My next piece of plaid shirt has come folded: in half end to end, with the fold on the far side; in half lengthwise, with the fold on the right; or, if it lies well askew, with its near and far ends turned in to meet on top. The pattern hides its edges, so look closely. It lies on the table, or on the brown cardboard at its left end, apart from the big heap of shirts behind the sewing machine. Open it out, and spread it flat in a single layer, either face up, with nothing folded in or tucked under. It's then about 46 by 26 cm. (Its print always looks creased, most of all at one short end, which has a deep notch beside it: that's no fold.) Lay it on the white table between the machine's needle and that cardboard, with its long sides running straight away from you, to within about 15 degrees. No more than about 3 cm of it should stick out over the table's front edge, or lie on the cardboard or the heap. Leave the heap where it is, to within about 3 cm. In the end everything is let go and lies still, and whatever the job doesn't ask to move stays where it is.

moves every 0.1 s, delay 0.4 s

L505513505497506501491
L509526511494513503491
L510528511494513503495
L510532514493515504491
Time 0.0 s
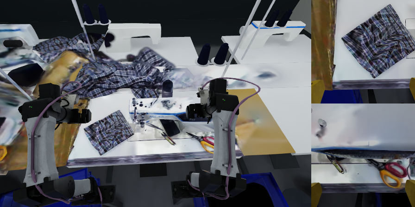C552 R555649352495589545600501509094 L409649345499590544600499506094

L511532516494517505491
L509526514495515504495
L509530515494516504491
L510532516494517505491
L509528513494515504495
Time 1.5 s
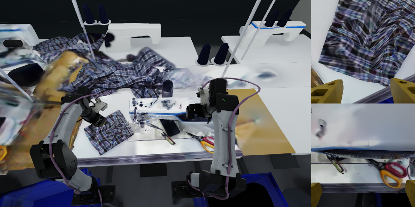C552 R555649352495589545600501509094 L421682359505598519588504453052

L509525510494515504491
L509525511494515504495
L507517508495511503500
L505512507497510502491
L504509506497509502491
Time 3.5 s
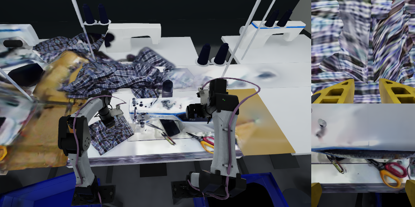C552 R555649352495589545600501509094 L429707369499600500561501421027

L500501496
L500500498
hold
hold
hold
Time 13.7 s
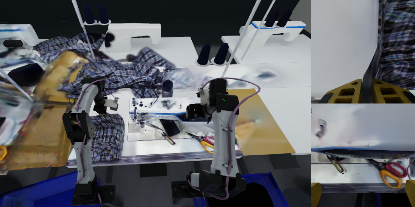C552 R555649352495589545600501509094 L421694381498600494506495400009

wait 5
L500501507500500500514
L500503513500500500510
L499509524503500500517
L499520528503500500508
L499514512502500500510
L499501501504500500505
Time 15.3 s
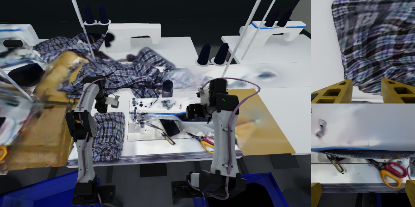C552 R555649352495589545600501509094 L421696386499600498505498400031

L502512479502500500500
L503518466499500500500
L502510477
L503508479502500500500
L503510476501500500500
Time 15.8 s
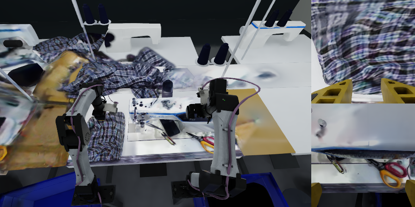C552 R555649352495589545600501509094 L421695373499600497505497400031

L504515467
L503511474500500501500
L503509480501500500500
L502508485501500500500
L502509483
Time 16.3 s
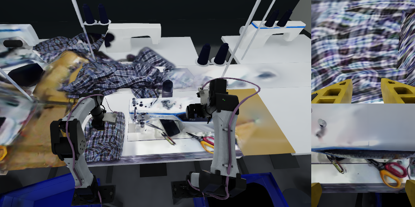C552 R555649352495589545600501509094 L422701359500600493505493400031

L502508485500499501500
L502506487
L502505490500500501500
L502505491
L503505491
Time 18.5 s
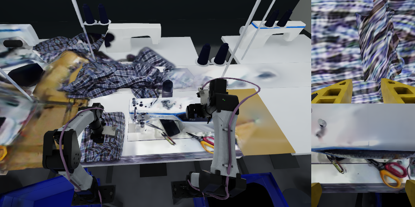C552 R555649352495589545600501509094 L423708343500600490505490401031

L500509499
L500509500
L500509500
L500507500
L500507501
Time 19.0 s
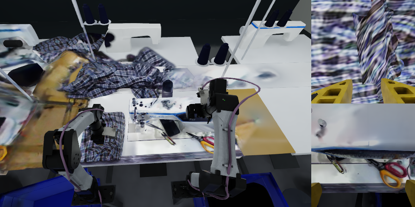C552 R555649352495589545600501509094 L423709342500599490505490401031

L500508501
L500510500
L500511500
L500512500
L500512501
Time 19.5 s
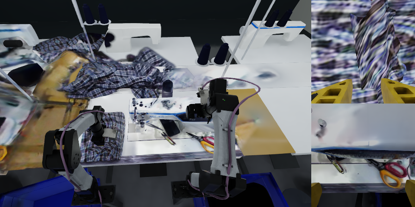C552 R555649352495589545600501509094 L423712341500600490505490401031

L500511501
L500512501
L500514500
L500515499
L500515499497500501500
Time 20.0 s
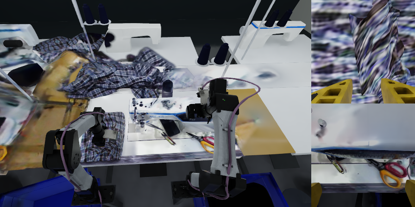C552 R555649352495589545600501509094 L423715341500600492505492400031

L500515500
L499514500
L499515499
L498516498
L498517498
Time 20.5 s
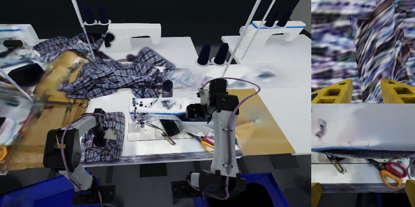C552 R555649352495589545600501509094 L423717342500600492505492400031

L500500500500500500500
L500500500
L500499500
hold
hold
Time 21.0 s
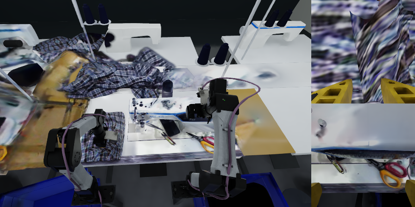C552 R555649352495589545600501509094 L423719342500600493505493400031

L500502500
L500502500
L500503500
L500504500
L500505500
L500506500500500500469
L500506500500500500469
L500507500500500500486
L500508496497501500492
L500508496497501500492
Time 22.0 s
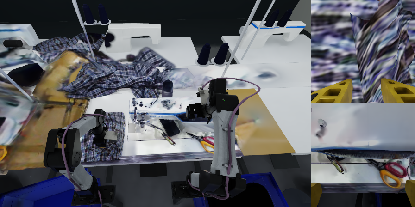C552 R555649352495589545600501509094 L423718342500600493506493400023

L500508496497501500492
L500508496
L500508496
L500508496
L500508496
L500500500500500500492
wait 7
L499495514
L498490528
L498487536501501500492
L497488544503501501492
L495490543503501501492
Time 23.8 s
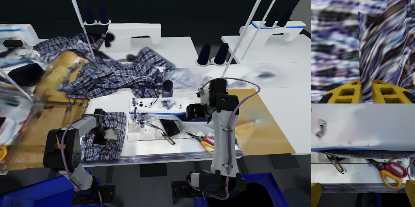C552 R555649352495589545600501509094 L423718343500600495507495400009

L495494538
L495482528503501501492
L495467518504501501492
L496451505506501501492
L496441496508501502492
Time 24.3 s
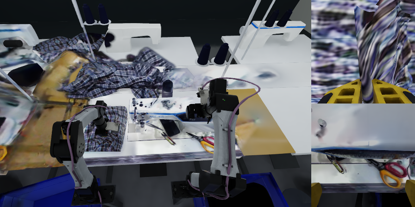C552 R555649352495589545600501509094 L423715357500600497506497400009

L497434485512501502492
L497431480515501502492
L496441474519501502492
L496454466519500503492
L497474461519500503492
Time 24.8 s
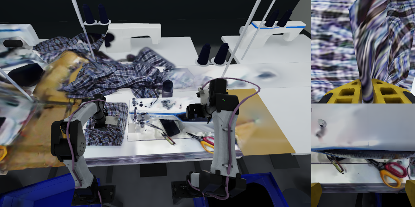C552 R555649352495589545600501509094 L423702360500600503506503400009

L498485464522500503492
L497491478520500503492
L496496482522499503492
L496499485525498504492
L496500488521498504492
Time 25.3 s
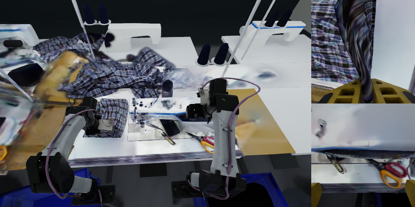C552 R555649352495589545600501509094 L423688346500597522505522403009

L496502492522498503492
L495504499522497503492
L495511496521497503492
L495500503518497502492
L495495508517496502492
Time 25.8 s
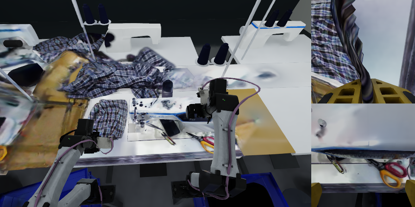C552 R555649352495589545600501509094 L425692331500590544503544410009

L495494509516496502492
L496497505515497502492
L495496504514497501492
L495493506513496501492
L495494506511496501492
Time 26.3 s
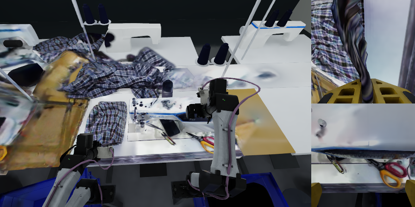C552 R555649352495589545600501509094 L425699327499583556502556417009

L495493505511496502492
L495494505511496502492
L495494505510496502492
L494492506508496501492
L494490507507496501492
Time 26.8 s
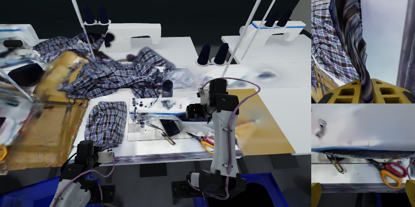C552 R555649352495589545600501509094 L425702324499577564502564423009

L494490507506496501492
L495490508506497501492
L494490508506497501492
L495490507506497501492
L495492505505497501492
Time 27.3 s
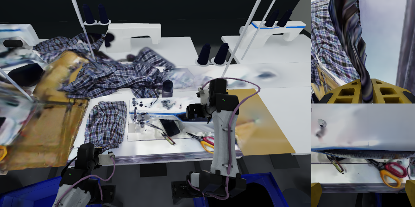C552 R555649352495589545600501509094 L425703324499574567502567426009

L496495503503498501492
L497498502
L497499501
L498500500
hold
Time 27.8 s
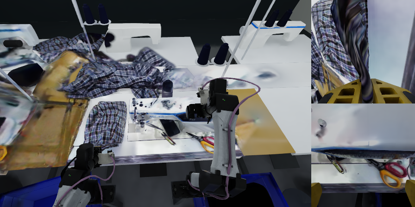C552 R555649352495589545600501509094 L425701325498571570503570429009

hold
hold
hold
hold
L500501499499500500514
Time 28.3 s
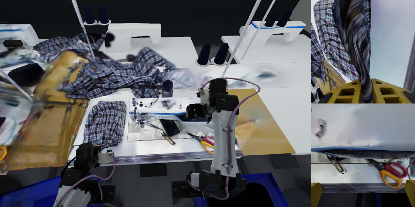C552 R555649352495589545600501509094 L424701326497570571503571430009

L500501499499500500508
L501500499499500500506
L503501499
L504501499
L503500500
L503500500
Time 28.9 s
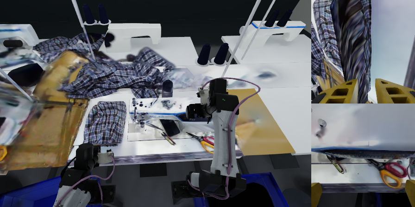C552 R555649352495589545600501509094 L423701326494570571503571430017

L503496500499501499513
L503492500498501499513
L502471500493501499508
L502450501488501498500
L503437500484501498500
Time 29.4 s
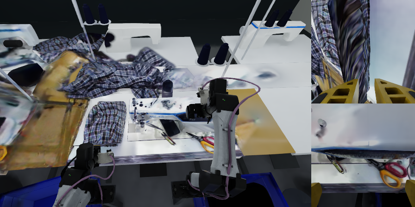C552 R555649352495589545600501509094 L423701326494571570503570429020

L503439496480502498500
L503468489483502498500
L502492485487502499500
L501510482491502499500
L501508486494502499500
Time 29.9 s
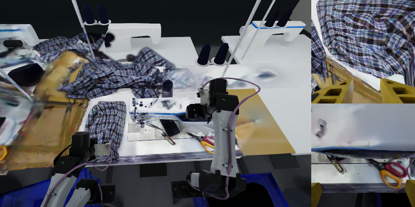C552 R555649352495589545600501509094 L423684328494578563504563422030

L502504492497502499500
L502503494498502499500
L502503496
L501502498
hold
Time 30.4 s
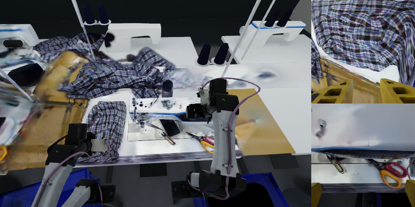C552 R555649352495589545600501509094 L423678326495585553505553416030

hold
hold
hold
hold
hold
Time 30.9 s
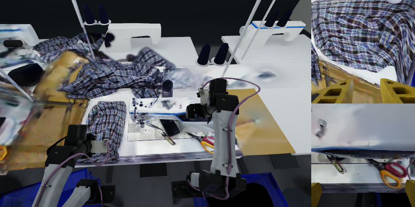C552 R555649352495589545600501509094 L424678325496585552504552415030

hold
hold
hold
hold
hold
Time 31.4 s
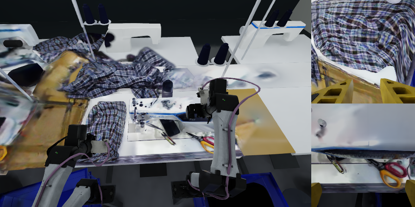C552 R555649352495589545600501509094 L424679325496585552504552415030

hold
hold
hold
hold
hold
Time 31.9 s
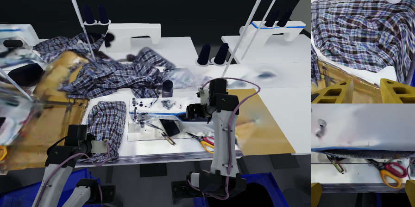C552 R555649352495589545600501509094 L424679325496585552504552415030

done
